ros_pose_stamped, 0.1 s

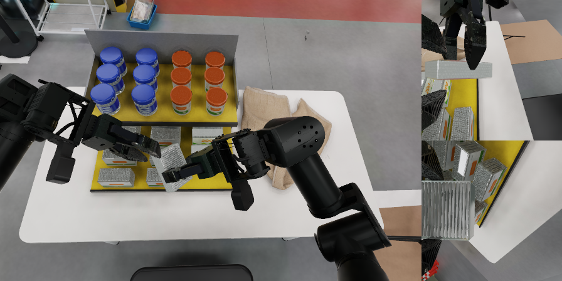R 383 58 220, 12 70 -71, -63 60 49, 77. L 395 101 271, -10 -69 -72, 12 71 -70, 55. Camera 149 -2 866, 44 -6 -89, -2 -100 6
right_pose: {position: {x: 0.3829, y: 0.0584, z: 0.2201}, orientation: {x: -0.291, y: 0.877, z: 0.339, w: 0.179}}
right_gripper: {position: 0.0765}
left_pose: {position: {x: 0.3952, y: 0.1011, z: 0.2710}, orientation: {x: -0.074, y: -0.923, z: 0.376, w: 0.025}}
left_gripper: {position: 0.0547}

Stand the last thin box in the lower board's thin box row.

right_pose: {position: {x: 0.3828, y: 0.0584, z: 0.2200}, orientation: {x: -0.291, y: 0.877, z: 0.339, w: 0.179}}
right_gripper: {position: 0.0364}
left_pose: {position: {x: 0.3932, y: 0.0933, z: 0.2661}, orientation: {x: -0.074, y: -0.922, z: 0.379, w: 0.026}}
